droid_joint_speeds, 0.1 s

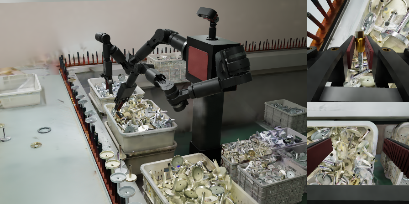R joints -70 60 126 -111 46 143 16, 435 -446 224, -2 -1 -100, -1 -100 1, 86. L joints 11 107 -32 -53 -50 60 -18, 429 -248 181, 20 -54 -82, -94 -34 0, 19. Camera 904 1671 935, -33 -88 -34, -94 35 0

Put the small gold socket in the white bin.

[0.00, 0.00, 0.00, 0.00, 0.00, 0.00, 0.00, 0.00, -0.05, -0.14, 0.47, 0.02, -0.37, -0.32, -0.11, 0.83]
